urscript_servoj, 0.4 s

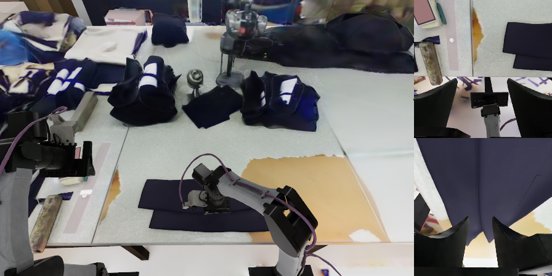R joints 42 106 75 -59 1 -50, 248 -122 63, 1 -1 -100, 100 5 1, 40. L joints 11 84 111 -87 6 10, 275 348 327, 51 -1 -86, -2 -100 0, 87. Camera -60 -41 883, 63 -2 -77, -3 -100 0
servoj([0.7415, 1.8466, 1.3024, -1.0246, 0.0111, -0.8765]) # right
rq_move(139) # right
servoj([0.1852, 1.4733, 1.9373, -1.5111, 0.1073, 0.1742]) # left
rq_move(0) # left

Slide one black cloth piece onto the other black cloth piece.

servoj([0.7527, 1.9151, 1.3636, -1.0405, -0.0009, -0.8617]) # right
